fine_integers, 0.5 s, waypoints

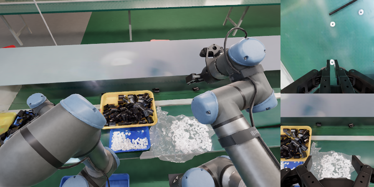R 372 -304 413, 49 2 -87, 3 -100 -1, 88. L 358 445 60, 2 -1 -100, -93 38 -2, 12. Camera -89 -11 908, 64 -3 -77, -6 -100 -1
37245,-30420,41265,-30222,-433,-7913,8750,35750,44467,6039,-17497,25973,-276,1184

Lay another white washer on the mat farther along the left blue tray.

37247,-30423,41270,-30223,-433,-7915,8760,31859,52290,2243,-20160,24113,-29,1098
